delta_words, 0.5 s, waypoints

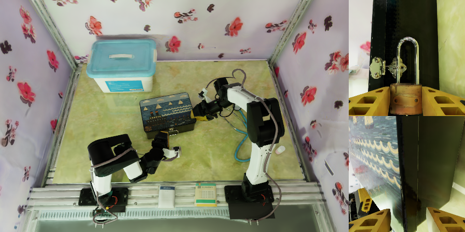R 96 880 491, -77 62 -15, 60 79 15, 34. L -39 908 408, 35 26 90, 7 95 -30, 29. Camera 960, 0 87 49, 100 0 0

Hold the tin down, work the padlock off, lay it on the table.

R left 14 down 10 near 26 tipnear 6 ccw 3 close 1 L right 32 up 10 near 6 cw 6 tipright 2 close 29
